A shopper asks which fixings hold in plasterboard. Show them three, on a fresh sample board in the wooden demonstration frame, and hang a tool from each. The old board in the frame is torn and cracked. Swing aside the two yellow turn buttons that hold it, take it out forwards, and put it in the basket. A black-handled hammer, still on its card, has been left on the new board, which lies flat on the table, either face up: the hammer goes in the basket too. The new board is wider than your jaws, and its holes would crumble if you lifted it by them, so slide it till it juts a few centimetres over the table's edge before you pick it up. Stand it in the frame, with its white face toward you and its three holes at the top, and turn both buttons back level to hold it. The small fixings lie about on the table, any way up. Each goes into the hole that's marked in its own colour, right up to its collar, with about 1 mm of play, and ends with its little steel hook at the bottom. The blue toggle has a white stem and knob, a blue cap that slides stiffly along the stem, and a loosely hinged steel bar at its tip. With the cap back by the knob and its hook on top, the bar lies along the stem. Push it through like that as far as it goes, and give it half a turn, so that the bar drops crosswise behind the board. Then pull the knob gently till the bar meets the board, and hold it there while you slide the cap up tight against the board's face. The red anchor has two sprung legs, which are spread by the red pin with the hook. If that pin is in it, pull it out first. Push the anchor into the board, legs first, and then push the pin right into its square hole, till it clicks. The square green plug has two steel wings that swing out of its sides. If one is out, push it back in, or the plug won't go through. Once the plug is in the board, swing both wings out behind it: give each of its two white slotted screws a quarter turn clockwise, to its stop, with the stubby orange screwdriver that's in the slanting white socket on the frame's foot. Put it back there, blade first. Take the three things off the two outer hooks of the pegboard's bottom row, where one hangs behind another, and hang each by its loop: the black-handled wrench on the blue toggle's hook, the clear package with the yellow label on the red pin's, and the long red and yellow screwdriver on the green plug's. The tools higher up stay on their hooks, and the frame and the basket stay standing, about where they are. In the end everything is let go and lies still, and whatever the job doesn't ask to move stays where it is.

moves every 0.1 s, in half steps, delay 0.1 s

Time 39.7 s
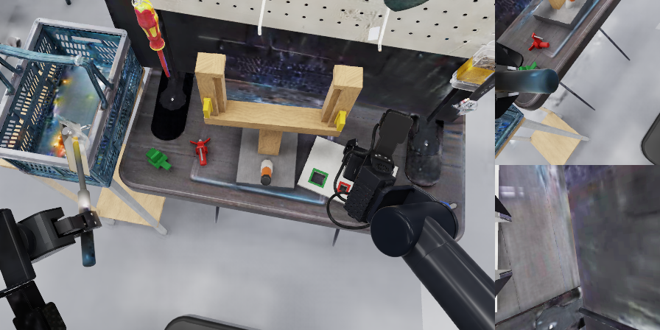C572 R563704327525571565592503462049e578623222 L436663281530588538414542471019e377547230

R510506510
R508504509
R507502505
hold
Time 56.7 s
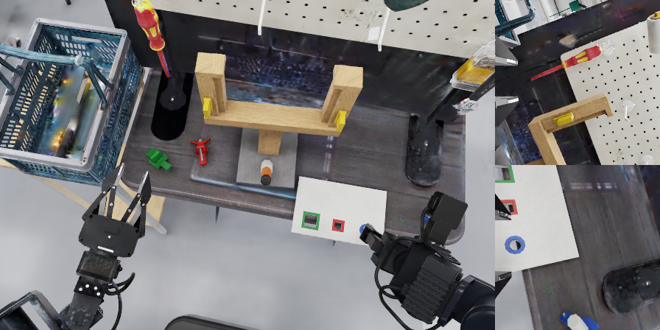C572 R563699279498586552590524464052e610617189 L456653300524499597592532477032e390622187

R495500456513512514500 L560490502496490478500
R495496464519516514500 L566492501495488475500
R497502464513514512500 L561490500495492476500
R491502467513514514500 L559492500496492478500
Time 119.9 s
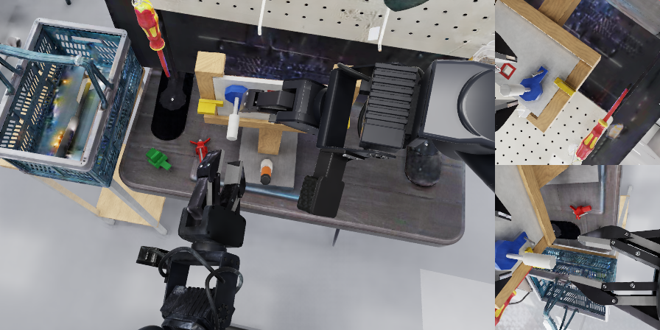C572 R502637317439571536423436498051e590595237 L491645302515504599441420512039e416640203

R499518464518476478482 L489538516495510538500
R498518462518476478495 L487540517495508538500e483486538
R496518462518476478500 L487538519495508538500e486486540
R498518462518476478500 L487540517493510538500
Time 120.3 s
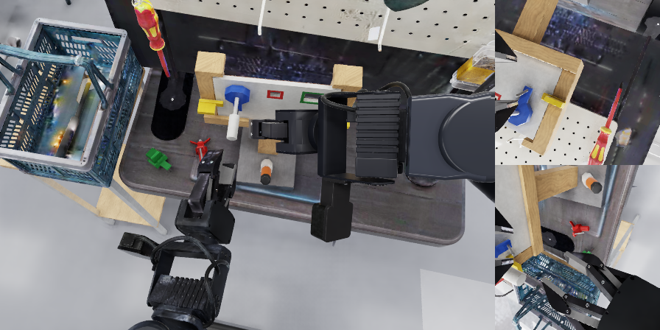C572 R504642310447576538415454474025e593593236 L489654305521514597469407520039e411637212

R499518464518476478500 L487538519496510540500
R499520464518478478500 L486538519496508540500
R498520462518478478500 L487536519495508538500
R498522460518476478500 L487534519495510538500e495484536
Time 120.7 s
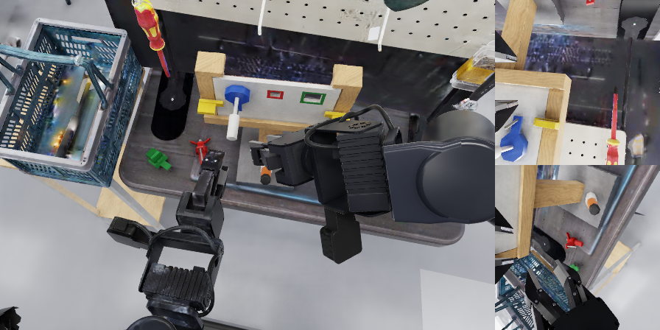C572 R504646304454579542414474456025e595592235 L487662307522524594497403526039e408633222

R498520462518476478500 L486536519495510538500e498486531
R500522461516476478500 L483542518495508538500
R501522463516478476500 L486538519496508540500
R500522461518478476500 L486536521496508540500
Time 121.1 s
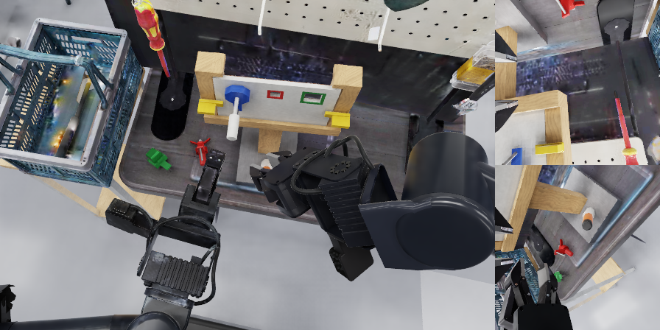C572 R505650298461580546420495440025e596591235 L485670310521534591525408529039e408630229

R498520462518476478500 L484534522497508537500
R500522461516476476500 L484536522497508537500e502488522
R501522463518478476500 L484536522495508538500e504490520
R498522462518478478500 L484538520495508538500
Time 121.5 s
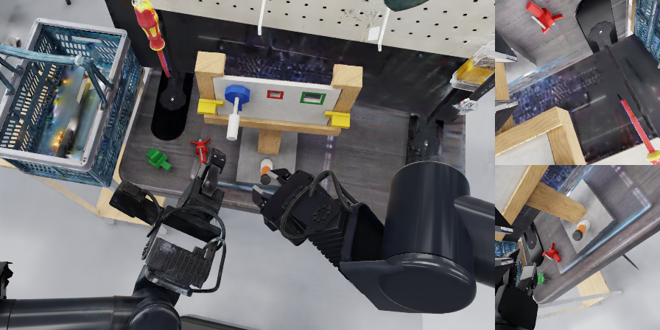C572 R506654292467579552431518430025e596590235 L483678313517543589551419529039e409627236

R498524458516476476500 L486534519495510538500
R498522462518476476500 L486536519495508538500
R496520462518476476500e490510502 L486532521497508535500
R500524459516476476500 L488534521495508536500
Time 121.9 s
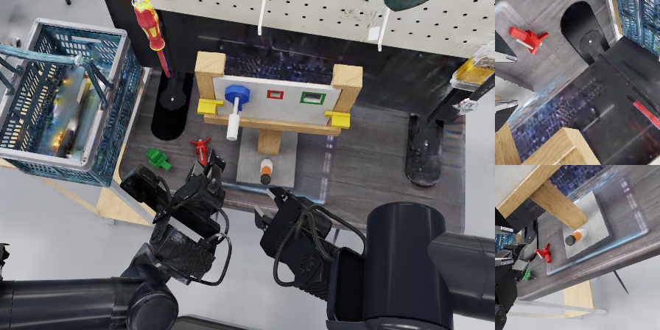C572 R507658286472576559448540425025e595591235 L481686316510551586573438528039e410624241

R498524458516478478500 L488534521495508538500
R500526459516478476500 L488532521497508537500
R496516472507486486500 L488532521495508538500
R495506487501494496500 L488534521495508536500
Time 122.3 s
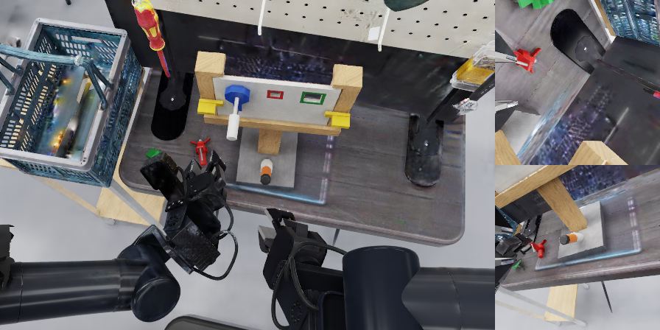C572 R508663280475572564466555424025e593592236 L478694319501556583589462524039e413623245

R497500496 L490528520496508531500e520502510
R497500495 L491524516498506529500e517504505
R497502495 L490520512498504523500
R499502494 L495512507498502511500
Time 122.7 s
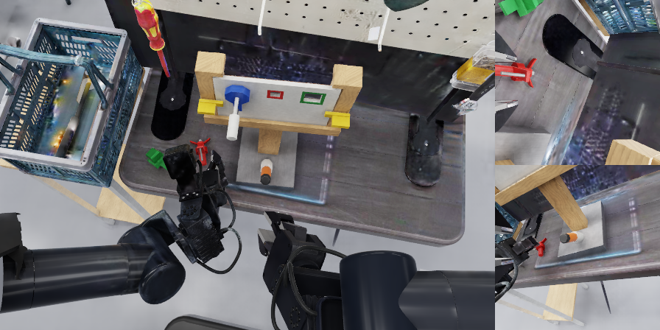C572 R507663279475572565467556424025e593592236 L476700321493558581597484519039e417623248

R499502496 L494508509500500508500
R497502496 L493512507498502513500
R499500496 L495512507499502515500
R499500496 L496510509498502513500
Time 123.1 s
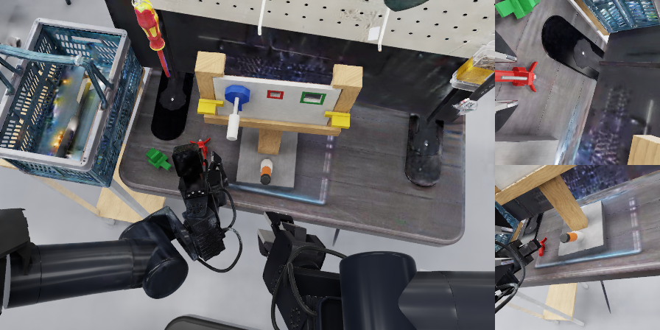C572 R507663279475572565467556424025e593592236 L476703322490558581598492517039e419622249

R499500496 L496512509498502513500
R499502496 L493510507498502513500
R499502496 L497504505
R499502496 L497500505
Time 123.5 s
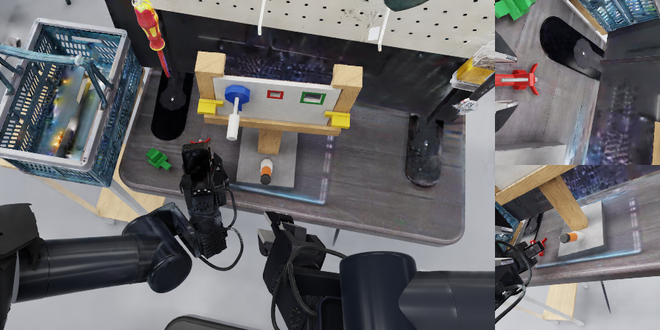C572 R507663279475572565467556424025e593592236 L475705323487558580599501515039e422622250

R499502496 L496500503
R499502496
R499500496
hold
hold
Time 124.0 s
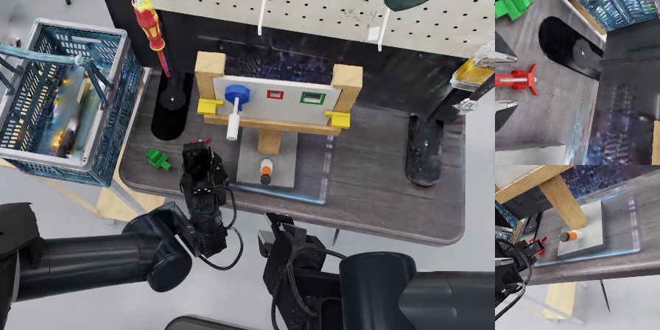C572 R507663279475572564468556424025e593592236 L475705323487558580599501515039e422622250

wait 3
L497510515502498498500
L495518526
L495520524
L496518519
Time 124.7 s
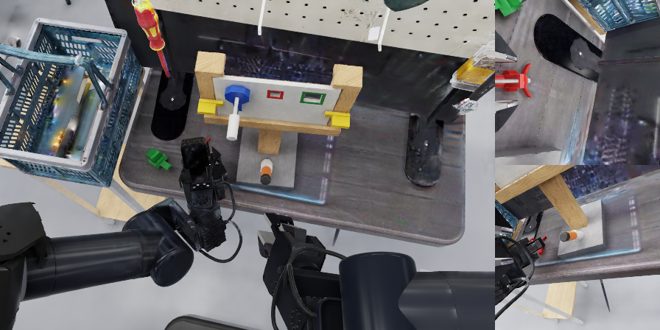C572 R507663279475572564468556424025e593592236 L474707327487558581599500516039e424623250

L497514515498498500500
L497510507
L501508506
L500510508
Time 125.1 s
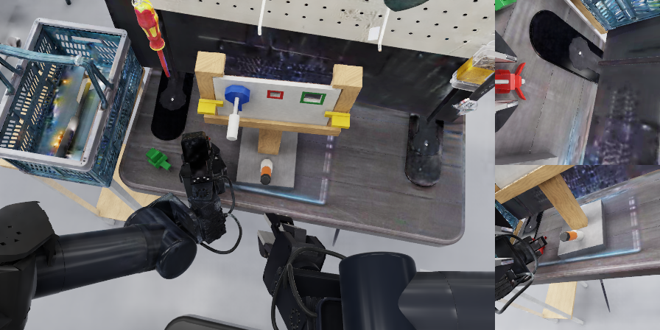C572 R507663278475572564468556424025e593592236 L473709330486558580599501517039e427624250

L498510509
L498510509
L497510507
L500506502
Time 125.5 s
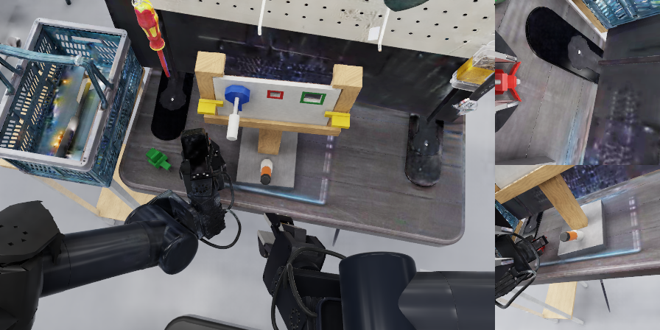C572 R507663279475572564468556424025e593592236 L473710333486558580599501517039e429625250

L500504498
L500504498500500498474
L500504498500500500474
L500504498500500500483
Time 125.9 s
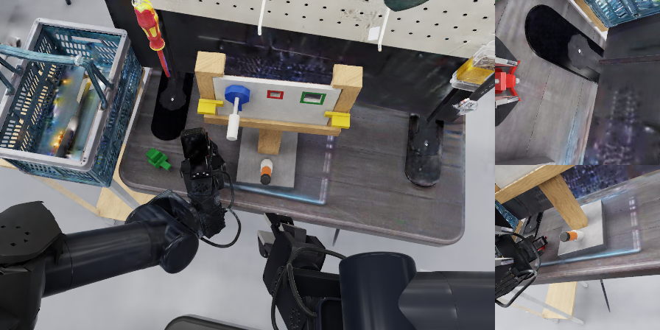C572 R507663279475572564468556424025e593592236 L473711333486558580599500517028e429625250

L500502498500500500488
L500502498498500500488
L499502496498500500488
L500502498
L500502498
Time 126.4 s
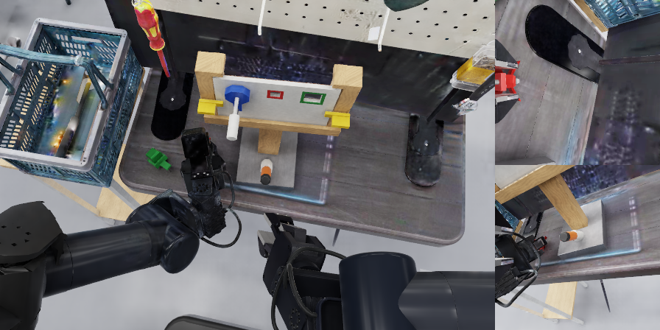C572 R507663279475572564468556424025e593592236 L473711333486558580599500517026e429624250

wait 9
L499464494500500498490
L500424488497500496490
L506414468493496483490
L512426440486492472490
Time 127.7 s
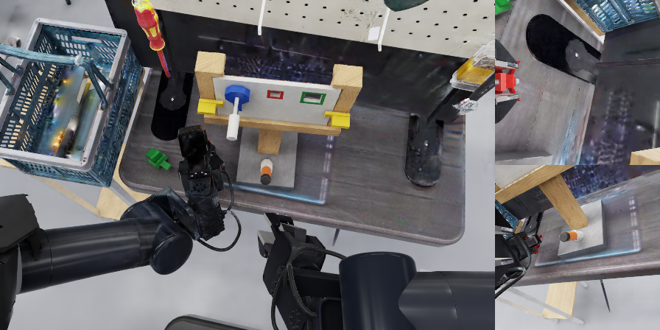C572 R507663279475572564468556424025e593592236 L473703329487561578598498518026e421621252

L517448435483492469490
L519460445483492467490e450494475
L521468453481490467490e460498473
L520472455480490469490
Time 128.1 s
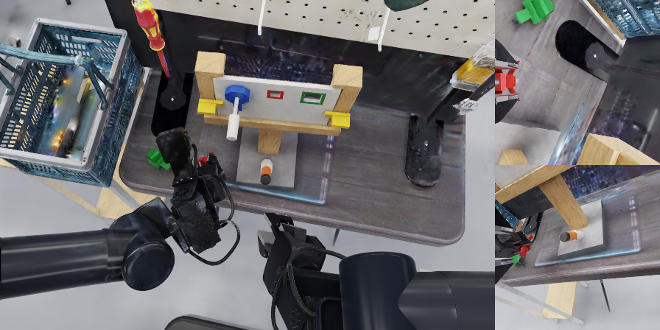C572 R507663279475572564468556424025e593592236 L477693316497573568595480526026e409616249

L523472461481490469490
L523472465483490469490
L522474467483490469490
L522474467481490467490
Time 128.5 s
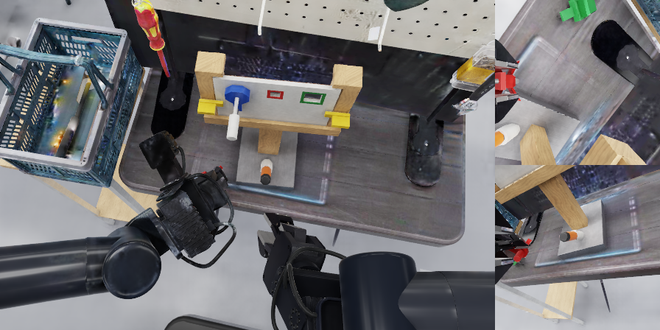C572 R507663279475572564468556424025e593592236 L482689307511582556586464536026e403615245

L522474469481490469490
L523474471481490469490
L523476471481490469490
L521476473484490471490
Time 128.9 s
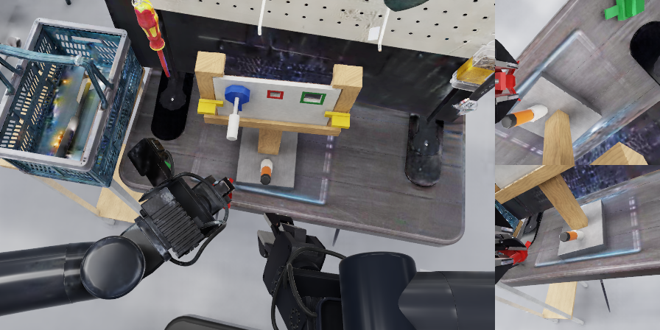C572 R507663279475572564468556424025e593592236 L488684299527586544573452548026e399614242

L521478473481490469490e482506473
L521478473481488469490e484508471
L522482477481488469490
L524484479482490471490
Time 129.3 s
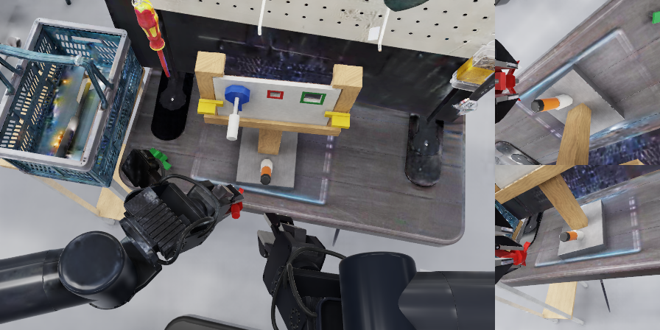C572 R507663279475572564468556424025e593592236 L493680292544583534557445561026e395615238

L511488492491494484490
L511492496491494484490
L518492496487492478490
L512494500489494484490
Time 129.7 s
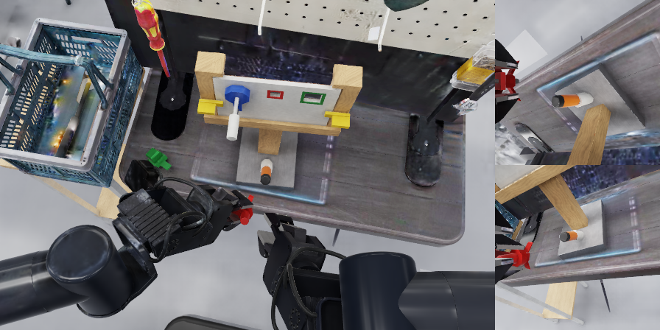C572 R507663279475572564468556424025e593592236 L498678289556578528545443569026e394615235

L509498506491496487490
L511500512494494489490
L511502514494494489490
L513502512496496489490
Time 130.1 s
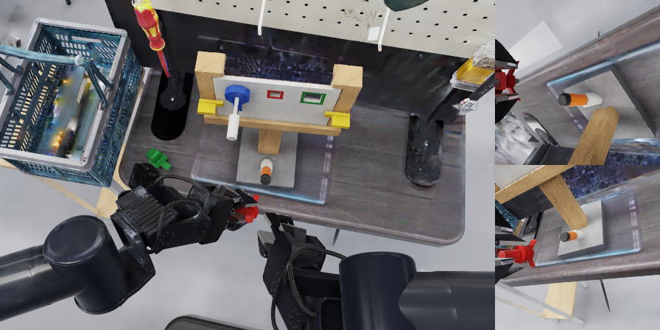C572 R507663279475572564468556424025e593592236 L500677289563574524538444574026e394616234

L511502514496496491490e511522485
L510502510494496491490e513526483
L505502505497496495490
L499504504
